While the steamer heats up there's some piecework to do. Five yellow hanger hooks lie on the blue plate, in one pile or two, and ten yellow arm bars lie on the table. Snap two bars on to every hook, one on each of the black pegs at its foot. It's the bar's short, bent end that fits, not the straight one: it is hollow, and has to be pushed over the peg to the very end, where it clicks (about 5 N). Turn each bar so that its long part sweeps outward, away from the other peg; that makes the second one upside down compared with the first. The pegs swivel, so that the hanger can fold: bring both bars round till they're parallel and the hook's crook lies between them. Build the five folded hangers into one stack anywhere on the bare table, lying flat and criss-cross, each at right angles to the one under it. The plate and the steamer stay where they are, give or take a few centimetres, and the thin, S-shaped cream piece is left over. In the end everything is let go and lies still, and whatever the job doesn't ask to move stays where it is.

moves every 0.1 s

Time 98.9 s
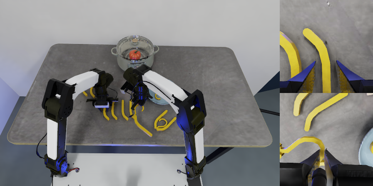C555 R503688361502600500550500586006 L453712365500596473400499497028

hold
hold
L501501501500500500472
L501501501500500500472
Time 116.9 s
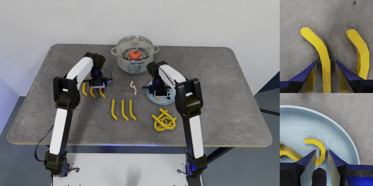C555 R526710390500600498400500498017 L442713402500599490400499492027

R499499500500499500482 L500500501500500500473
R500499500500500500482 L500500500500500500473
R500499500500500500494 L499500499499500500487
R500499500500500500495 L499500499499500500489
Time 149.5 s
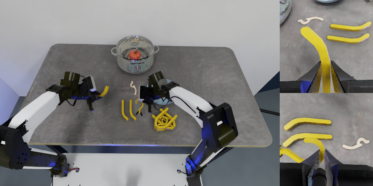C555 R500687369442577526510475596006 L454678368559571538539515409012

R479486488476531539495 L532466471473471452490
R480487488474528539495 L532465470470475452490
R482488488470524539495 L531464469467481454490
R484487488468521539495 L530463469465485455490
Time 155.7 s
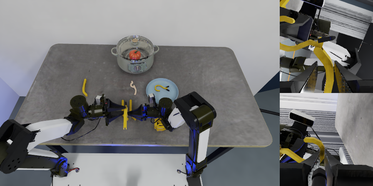C555 R486684347400503497503600502005 L486663340600502508499405532023

R501507509496506498495 L500492492504505498500
R501506507496505498495 L501493494503504499500
R501504503497503498495 L487497498508500501505
R501503502 L472501501513498504505
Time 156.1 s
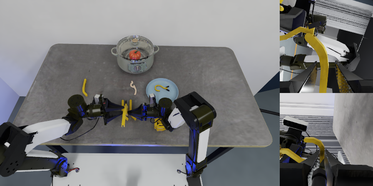C555 R486686350400505502505600499006 L483661339600501506500403525026

R503497503502503496495 L473510506524496511500
R504492505505506493495 L482517508533495517500
R505490506508508488495 L487520511539497522500
R506492507509508485495 L488520513541498524500
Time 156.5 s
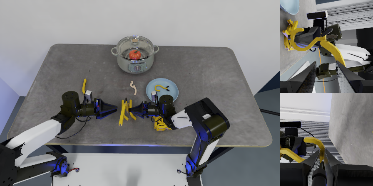C555 R488682352402514511515599505006 L476665343597517514519403485028

R507493507509507482495 L487520513541504527500
R507493507509506480495 L487520512540508529500
R509494506510503478495 L487521511539513531500
R510496506510501476495 L487523510537517532500
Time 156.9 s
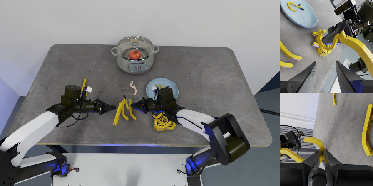C555 R490678355407532520535593514006 L472669348590539519542428444028

R513499505511498472495 L488523511535524532500
R515501504511496469495 L489523510534529532500
R520505503512491465495 L492525509531536531500
R524509503511487462495 L495526509529541530500
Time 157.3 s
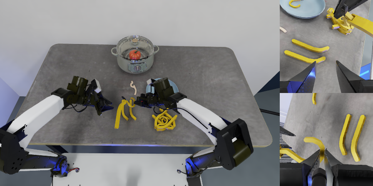C555 R495676358424561523565571528006 L469676354575565513536477410028

R526513502509482461495 L500528508526546528500
R528515501507478461495 L503529508523549526500
R528515500505474463495 L507530507519552524500
R527513500503472464495 L509530507516554522500
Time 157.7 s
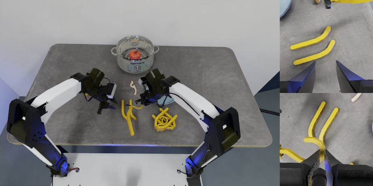C555 R505681360460591514579527555006 L472687360550587495471512405028

R526511500499469467495 L509529506512556520500
R526510499496468468495 L508529506508557518500
R523509498495471473495 L507528505504557516500
R521506498494474477495 L505528503501558516500
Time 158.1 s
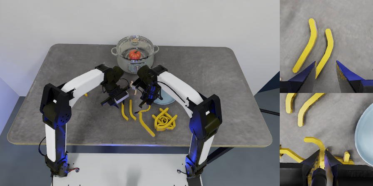C555 R512685362490599503562504578006 L477696365525595484419512442028

R511502497496484487495 L503523501498551513500
R506499496497493495495 L501519499496544511500
R502497496 L497511495495526507500
R500498497 L494506493495511505500
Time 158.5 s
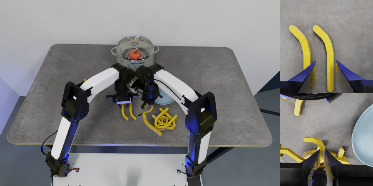C555 R515686362501600499551500586006 L480703367503597477400501494028

R499498497 L494502492496503503500
R500498497 L495502493496501503500
R500499498 L495502493496500503500
L495502493496500503500
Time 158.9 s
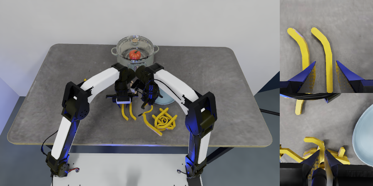C555 R515686361501600498551501586006 L480703366501597475400500495028

L497502495497500502500
L498501497
hold
hold
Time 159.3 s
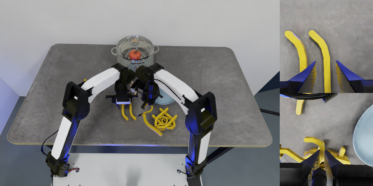C555 R515686361500600498551501586006 L479703365500596473400498495028

hold
hold
L500510500
L500520501
L500522502
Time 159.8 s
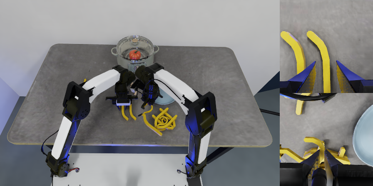C555 R515686361500600498551501586006 L479708365499596472400498495028

L500519503
L500512503
L501509502
L501505501
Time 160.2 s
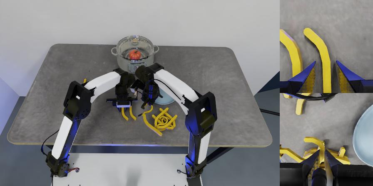C555 R515686361500600498551501586006 L479712365499596473400498495028

L500503501
hold
hold
L500502500501500500495
L500503500501500500495
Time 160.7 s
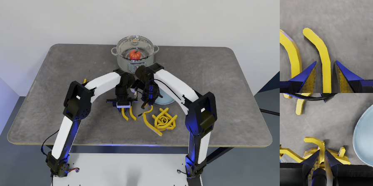C555 R515686361500600498551501586006 L479713365500596473400498495025

L500501501501500500474
L499500501501500500477
L499500501501500500489
L499501501500500500489
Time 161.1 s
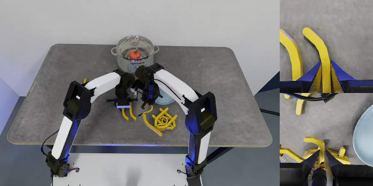C555 R515686361500600498551501586006 L479713365500596473400499495012

L499500501500500501489
L497479496501495501490
L496458492502489501490
L492455476503470500490
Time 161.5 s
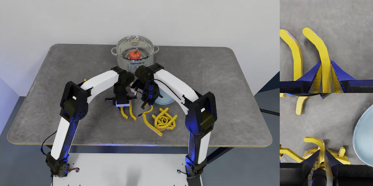C555 R515686361500600498551501586006 L478707364500597474400498491012

L487466464503454499490
R492501500 L488476458502444497490
R485503500 L492478461501442495490
R480505500 L493477461499441492490
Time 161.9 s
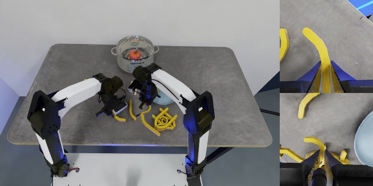C555 R512686361500600498550501586006 L470696349512598483424498435012

R480505500 L492477461496441491490
R481504500 L504482477496457492490
R481504500 L516487494497474493490
R488503501 L518494503499488495490
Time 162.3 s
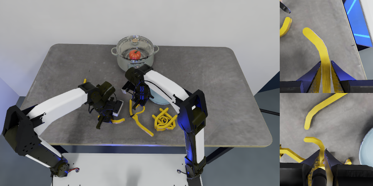C555 R504688361501600498550502587006 L469690340525597491470499405012

R496502501 L515495504499495496490
L511496504500498496490
L508496502500499496490
L507495501500500496490
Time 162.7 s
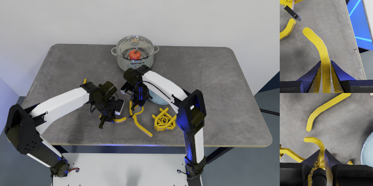C555 R503689360501600498550502587006 L470690341525596492473499404012

L506495500500500497490
L506495501500500497490
L506496501500500497490
L504497500
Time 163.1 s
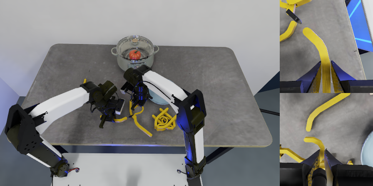C555 R503689361501600498551502586006 L471690341527596491473499404012

L503498500
L502499500
hold
hold
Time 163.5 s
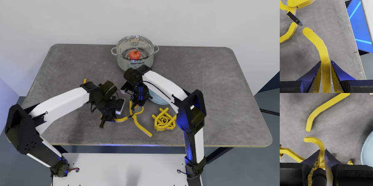C555 R503689361501600498551502586006 L472689341528596491473499404012

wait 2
L503499501
L505500502501500499490
L507501504
L508502504
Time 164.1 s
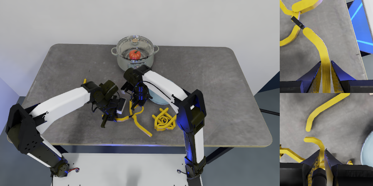C555 R503689361501600498551501586006 L474689342529595492473500404012

L507501504
L506500504
L505500504
L506500504
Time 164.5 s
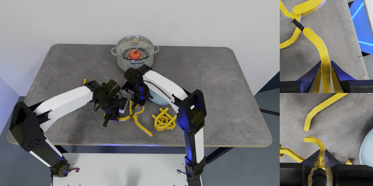C555 R504689361501600498551501586006 L475690342528596491473499404012

L508500505
L510499507
L511499507
L511500507
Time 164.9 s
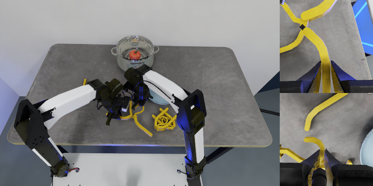C555 R504689361501600498551501586006 L478690344528596492473500404012

L511500505
L511499505
R497500498 L509499504
R495500498 L508499504
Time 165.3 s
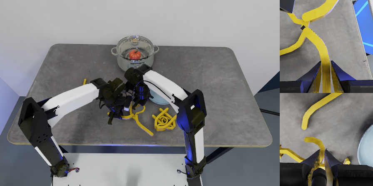C555 R505689362503600499551499586006 L480690345526596491473498404012

R495500497 L505499502
R495500497 L502499501
R495500498 L503499501
R496500498 L504499502
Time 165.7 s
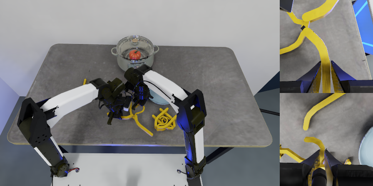C555 R504689361502600499551500586006 L479690345526596491474498404012

R497500499 L505499503
R498500499 L505499503
R498500499 L505499502
R498500499 L505499503
L504499502
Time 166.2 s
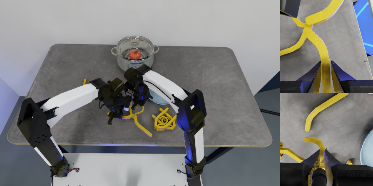C555 R504689361501600498551501586005 L480690345527596492473499404012

L502500500
L502500500
L502500501
hold
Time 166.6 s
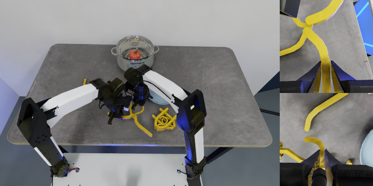C555 R504689361501600498551501586005 L480690345528596492473500404012

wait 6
L501499500500500499514
L501499500500500500513
L500500500500500500510
R508500503502500496495 L491503498499499505500
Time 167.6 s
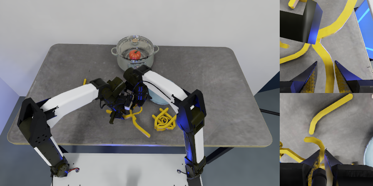C555 R501689360497600497551504586006 L483688346533594492472502404023

R509500503502500496495 L490504498499499505500
R508500504502500496495 L491504498499499505500
R507500503502500497495 L489490497500495500516
R504500501 L487476497501491495516
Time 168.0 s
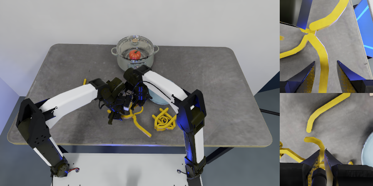C555 R503689361500600498551502586006 L480687345531595494476502403034

R506500494501512499495 L488474493503479481540
R508500488500524499495 L490482487504470469538
R510499483500536499495 L494494488503468463537
R510499481501541500495 L499500492502470461519
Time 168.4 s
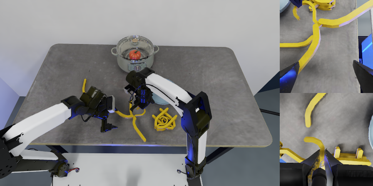C555 R507689355502600498575500567006 L474684339560579514512508401084

R509499483501538500495 L501508495500476463508
R507499487501534500495 L502510496501481464500
R504500494501521500495 L513503504502488474500
R501500498501509500495 L522493510502494485500
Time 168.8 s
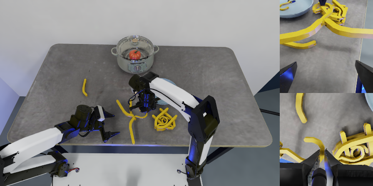C555 R510688351502600498592499539006 L474691337578556528534498406088

R499500501501503501495 L529488515503497492500
L529493515502498497500
L528493516503498498500
L527494515503498498500
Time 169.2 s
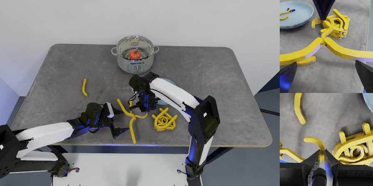C555 R510688351502600499593499537006 L485690341580553529535497406088

L528494515502498498500
R495500498 L530491517503499497500
R495500498 L531490516503499497500
R496500498 L530490515503499497500
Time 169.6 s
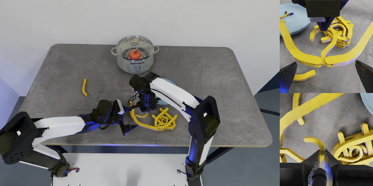C555 R510688352502600499593499536006 L496690346580553529536497407088

R497500498 L523491512503499497490
L515492509503499497490
R502500501 L508493505502499498490
R503500502 L504493504502499498495
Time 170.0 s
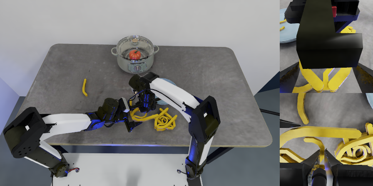C555 R509688351499600498593501536006 L501690348580552530536498407076

R503500502 L503494503
R503500502 L502494503
R503500502 L502494503
R502500501 L502495503
